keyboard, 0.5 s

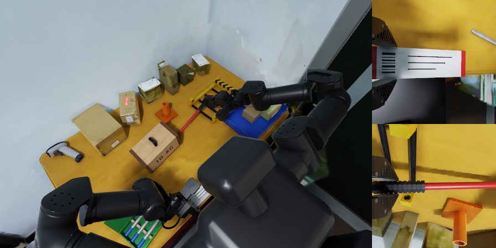R 116 900 765, -54 70 47, -65 -70 30, 23. L 24 969 227, 27 93 26, 68 1 -73, 56. Camera 1002, 0 83 56, 100 0 0

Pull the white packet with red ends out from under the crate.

R> x23 L> f11 s1 x41
